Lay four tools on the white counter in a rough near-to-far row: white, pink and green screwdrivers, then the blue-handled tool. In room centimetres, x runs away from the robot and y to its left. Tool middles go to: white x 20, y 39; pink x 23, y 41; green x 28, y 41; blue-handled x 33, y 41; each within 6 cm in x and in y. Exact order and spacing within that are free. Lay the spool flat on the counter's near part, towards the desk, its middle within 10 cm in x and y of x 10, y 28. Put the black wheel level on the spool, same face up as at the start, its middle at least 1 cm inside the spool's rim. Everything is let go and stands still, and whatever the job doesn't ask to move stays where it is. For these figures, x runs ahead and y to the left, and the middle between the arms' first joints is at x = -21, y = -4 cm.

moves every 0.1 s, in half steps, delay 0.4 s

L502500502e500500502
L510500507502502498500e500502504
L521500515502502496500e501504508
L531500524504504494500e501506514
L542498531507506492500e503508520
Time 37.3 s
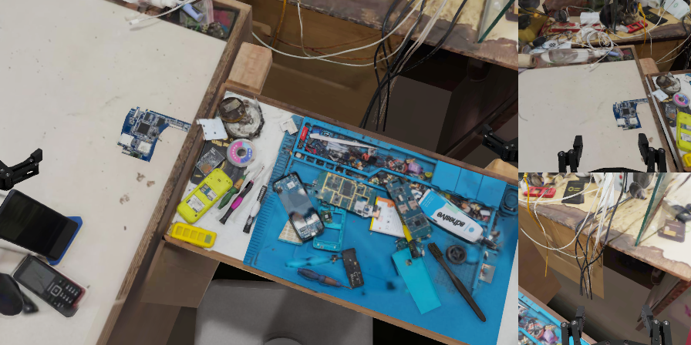C576 R603709323481558579597499524070e592702202 L411682306535558573590499457070e405685195

L552498535507508490500e502510524
L562498540507508488500e504512528
L569498545507508486500e504512532
L581496547507510486500e506512536
L589494546505510484500e505512542
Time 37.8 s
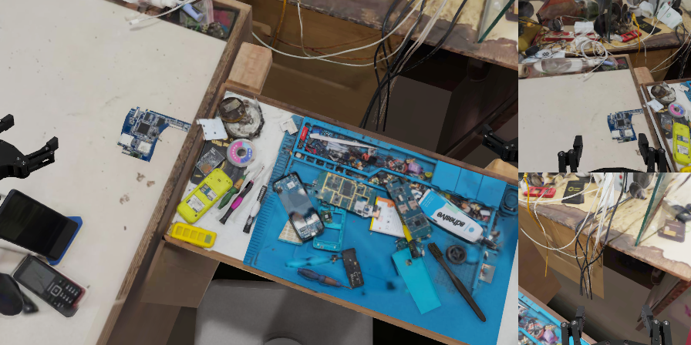C576 R603709323481558579597499524070e592702202 L418681312540554574589497454070e406686198

L597492544505510484500e507512545
L601492543503510484500e507510547
L610492539501510484500e507508549
L614494535499510484500e507506553
L620496528497512484500e509504553
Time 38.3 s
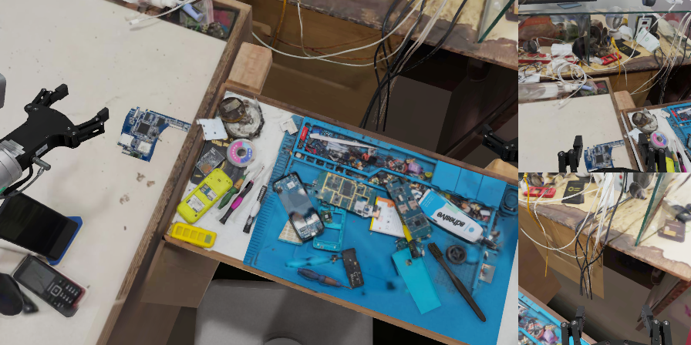C576 R603709323481558579597499524070e592702202 L437680323551544574585489448070e407689206

L621500520495512488500e508500555
L621504512493512490500e508498557
L622510504489512491500e508494557
L619518496486510497500e508492559
L613526487484510501500e508488559
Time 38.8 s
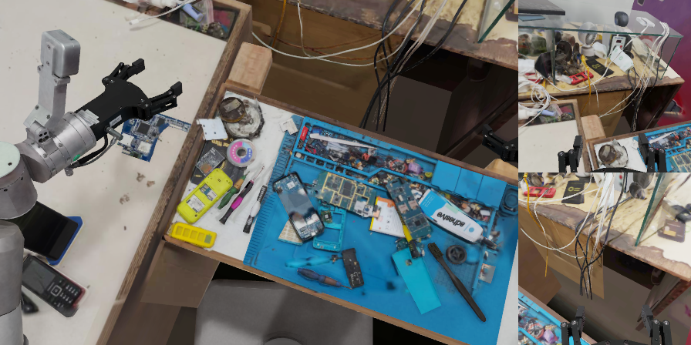C576 R603709323481558579597499524070e592702202 L465679332563536569578477442070e408690219

L610532475482512505500e508486557
L598542468481512509500e508482555
L587552462481510513500e509480553
L573560457481508519500e507476551
L561566450480510523500e507474551
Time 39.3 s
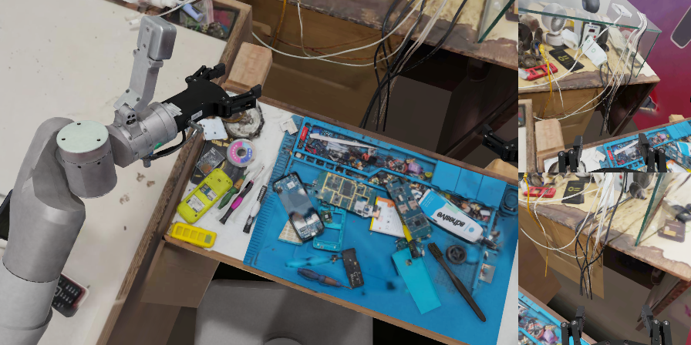C576 R603709323481558579597499524070e592702202 L494685331569542558572465440070e410688233

L546568447480510525500e507472547
L527572448482508529500e507472543
L511572447484506531500e505472540
L499570448486506533500e506470536
L487566451488506533500e506470534
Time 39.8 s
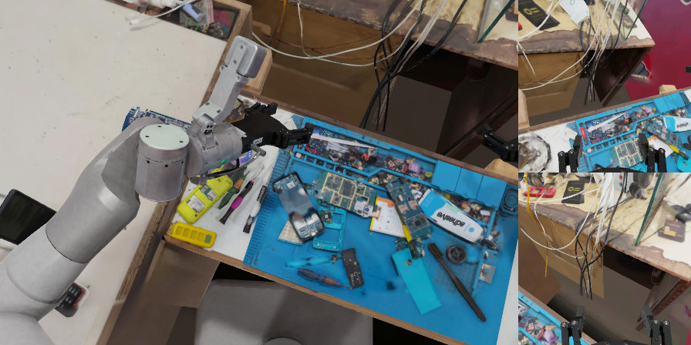C576 R603709323481558579597499524070e592702202 L513700320565562543573465441070e412683245

L477560454488506533500e504470530
L469556460490506533500e504472526
L464548466492504530500e502474524
L462542469492504528500e503476520
L460534475494504526500e501478516
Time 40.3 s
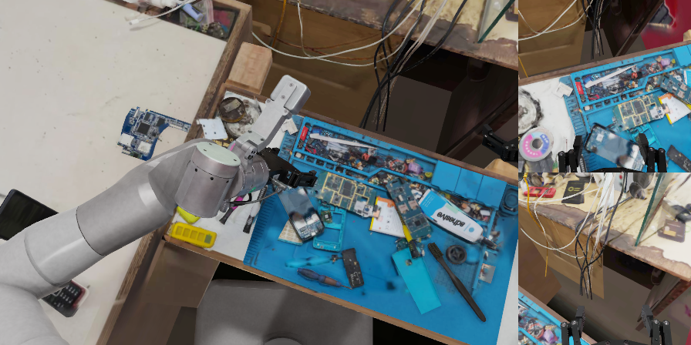C576 R603709323481558579597499524070e592702202 L513719306546584530578478442070e413676255

L461526481497502522500e501482514
L469520486497502518500e501486510
L477514490499502514500e501488508
L486508495499502508500e502492506
L496502498e500498502
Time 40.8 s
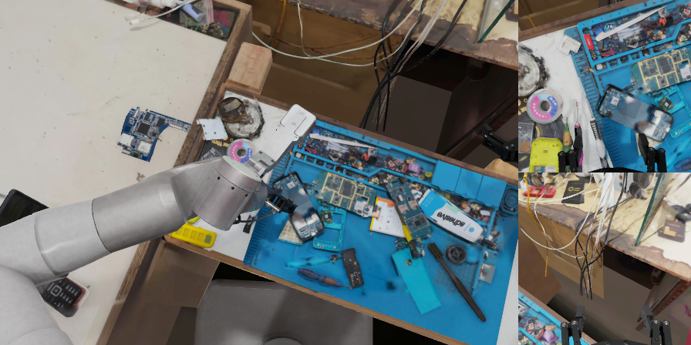C576 R603709323481558579597499524070e592702202 L503730298524595522580494440070e414670260

hold
hold
hold
hold
L500508502500492500460
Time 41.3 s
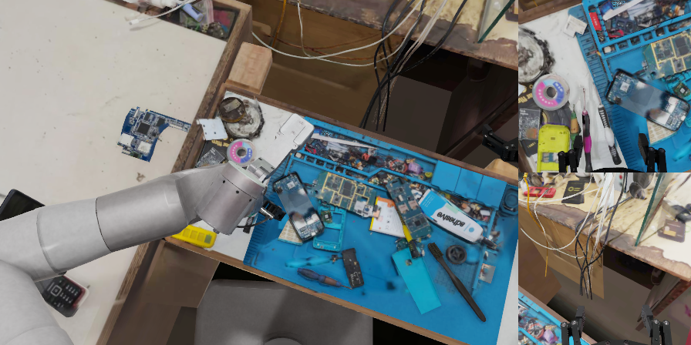C576 R603709323481558579597499524070e592702202 L499732296516596521580500440070e414668261

L500518506500484500460
L502526506500480500462
L502528504500478500481e509482517
L500530502498480500492e507474520
L495524510500482502500
L498526506500488502500
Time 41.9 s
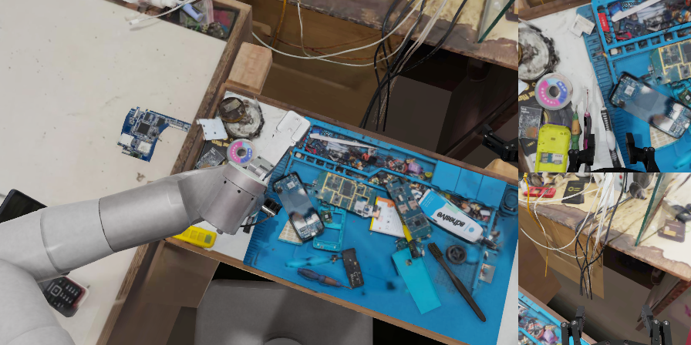C576 R603709323481558579597499524070e592702202 L499734297515596523584500446034e415669261

L500528498
L500526496e503486510
L500524496e503480514
L496514504
L498512502
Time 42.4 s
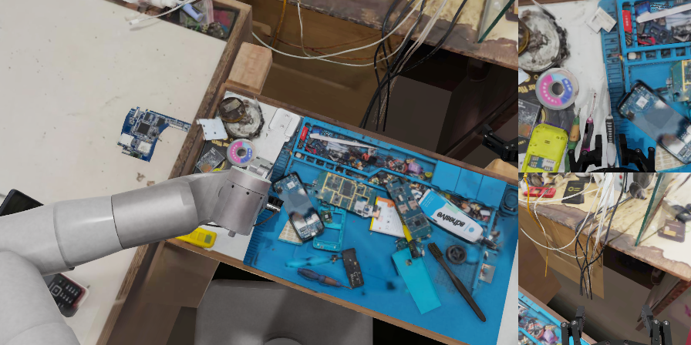C576 R603709323481558579597499524070e592702202 L499741299511596524591500459021e417667264

L500508500
L500508498
L500506498500498500479e501486508
L500504498500498500479e501484508
L498500502500500500488
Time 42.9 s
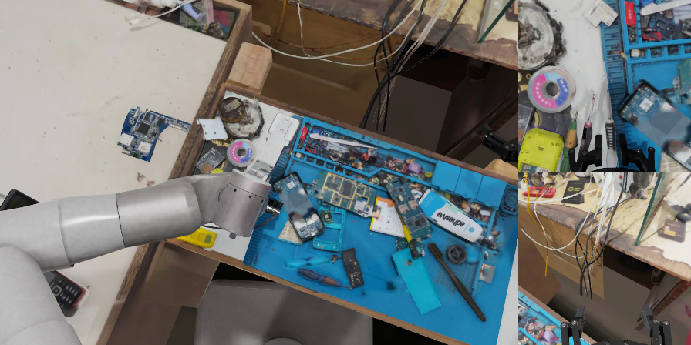C576 R603709323481558579597499524070e592702202 L499745299511596524591500459021e418666265

L500500500500500500488
L498500500500500500488
L500480500
L500460500
L475434508502508500490
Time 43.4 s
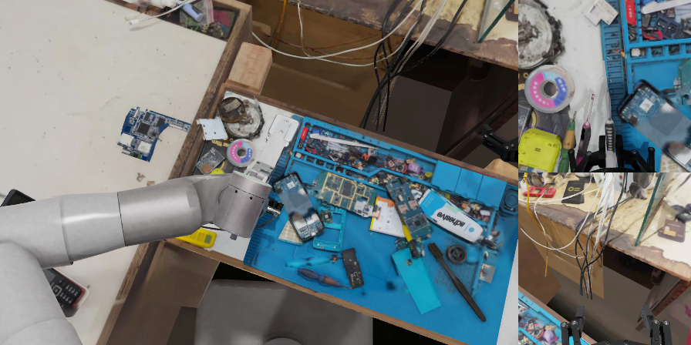C576 R603709323481558579597499524070e592702202 L499746298511596524592499460012e418664266

L451420515502514500490
L428420523504516498490e434424468
L420424523504520498490e431426455
L443454516502510502490
L479482509
